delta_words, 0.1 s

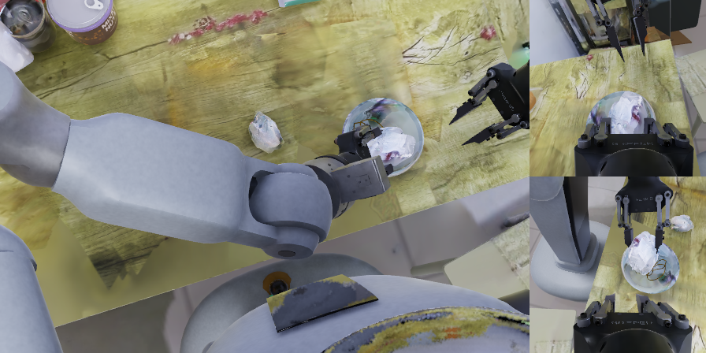R 278 874 233, -40 89 -22, -50 -1 86, 31. L 179 913 220, 53 74 42, 34 27 -90, 45. Camera 1003, 0 98 19, 100 0 0

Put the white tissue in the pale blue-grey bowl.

R right 8 up 5 away 9 cw 9 tipleft 2 open 11 L right 3 down 19 away 4 tipaway 0 close 4
